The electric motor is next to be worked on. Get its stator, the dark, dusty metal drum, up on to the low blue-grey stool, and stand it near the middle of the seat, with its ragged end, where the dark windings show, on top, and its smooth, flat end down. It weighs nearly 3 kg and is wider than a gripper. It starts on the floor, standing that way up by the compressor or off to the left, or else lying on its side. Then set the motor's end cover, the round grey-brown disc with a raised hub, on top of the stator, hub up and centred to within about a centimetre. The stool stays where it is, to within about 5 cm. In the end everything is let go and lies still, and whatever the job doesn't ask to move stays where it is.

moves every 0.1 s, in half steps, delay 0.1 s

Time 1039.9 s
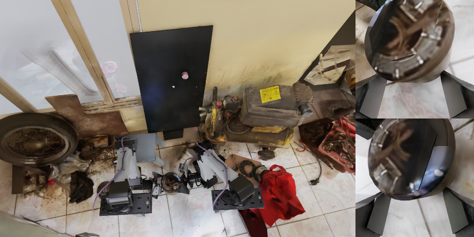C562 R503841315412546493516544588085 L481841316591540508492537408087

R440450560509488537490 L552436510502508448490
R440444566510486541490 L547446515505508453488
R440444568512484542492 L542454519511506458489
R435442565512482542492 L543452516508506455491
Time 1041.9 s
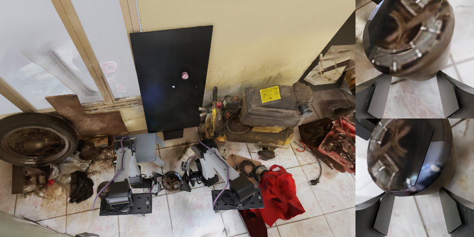C562 R505841317411545494517546587074 L481842318592538508493535407074

R487488505510492508513 L510488500499500496514
R483484506514490509509 L512488499500502498509
R481480505515488511500 L511486495496500499500
R481482505513490509500 L511488495
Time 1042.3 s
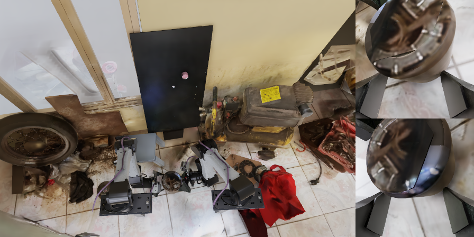C562 R504841318410544494515543589086 L482841318593537508493537407087

R481482507510492508500 L514488497
R483486504504494507500 L515488501499502496500
R482488500499494506500 L515488504505504495500
R478490495495494505500 L518488506509508494500
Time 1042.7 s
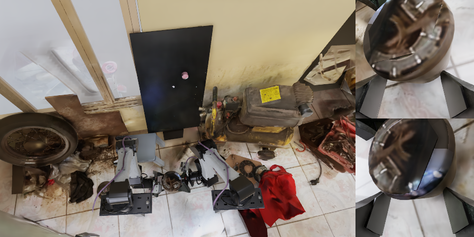C562 R503840318410544493514542590086 L482841318592538508493536407087

R477492491491494504500 L520488507513510493500
R477494489487494505500 L521488509517510492500
R476496485484494504500 L523488511519512493500
R476494487487494505495 L523488511518512491495
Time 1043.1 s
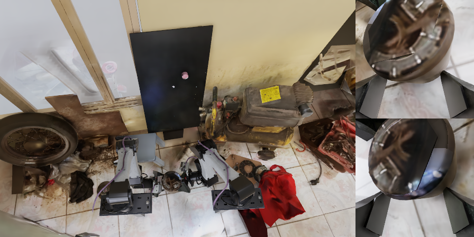C562 R503841317410544494515544589087 L482841318592538508493536407087

R500500500500500500495 L500500500500500500495
R500500500500500500495 L500500500500500500495
R500500498500500500507 L502500500502500500507
hold
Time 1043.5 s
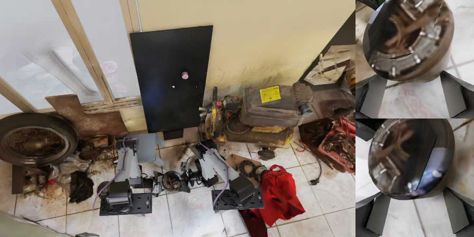C562 R504841318410544494515543589087 L482841318592538508493537407086

hold
R495498497498498500500 L507498502504504499500
R490498494496496501500 L509496504505504497500
R486496493495496503500 L512494505509506496500
R483496490493494504500 L516492506511508495500
R479496489491494504500 L518490508513510493500
R476494487489492505500 L521488509515510492500
R476494487489492505500 L521488509515510492500
R476494487489492505500 L520488507515510492500
R476494487489492505500 L520488507515510492500
R476494487489492505500 L521488509515510492500
R476494487489492505500 L521488509515510492500
R476494487489492505500 L520488507515510492500
R476494487489492505500 L520488507513510493500
R476494487489492505500 L520488507513510493500
R476494487489492505500 L520488507515510492500
R476494487489492505500 L521488509515510492500
R476494487489492505500 L521488509515510492500
R476494487489492505500 L520488507515510492500
R476494487489492505500 L520488507515510492500
R463476509499492515500 L530476497506512482500
R447460529508492523500 L539466484500514473500
R446458532508492525500 L539464484499514471500
R439452537509490527500 L545458473492514467500
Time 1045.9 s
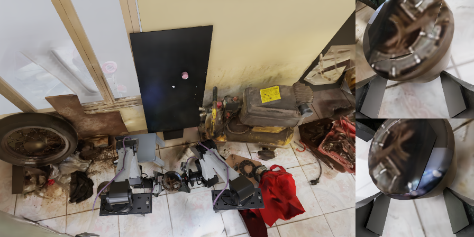C562 R504841317410543495516543589087 L482841318592538508492537407086

R500500500500500500500 L500500500500500500500
R500500500 L500500500500500500507
R503504495 L497504505
R503504495 L497504505
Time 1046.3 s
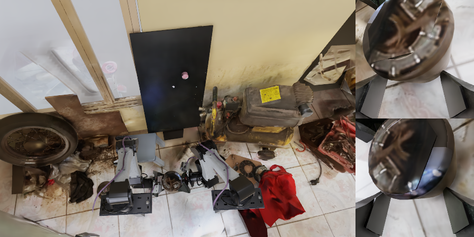C562 R503841317410543495516544589087 L482842318592538508493537407085

R503504495 L499504504
R503504495
R503504495 L499502506500500502507
R503504495 L499502506
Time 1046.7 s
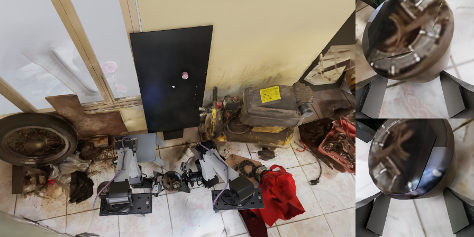C562 R503841317410543495516544589087 L482842318592537508493536407084

R497502495498496500514 L505498505504502501514
R492500492494494501500 L510496506506504499500
R490498492494494501500 L512494505508506498500
R486498491492492502500 L514490505509506496500
